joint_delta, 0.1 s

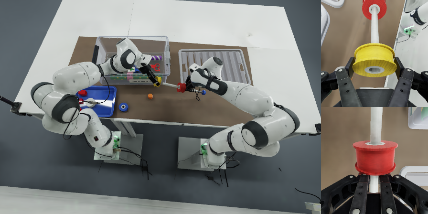R joints 27 -22 -2 -150 30 135 -90, 364 -152 134, -4 39 -92, 99 12 1, 16. L joints -57 -19 21 -135 -39 120 52, 347 51 226, -23 -59 -77, -84 -28 47, 70. Camera -240 -4 1171, 39 2 -92, 7 -100 1

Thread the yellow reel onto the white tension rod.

R500500500500500500500484 L498503497499497509500460
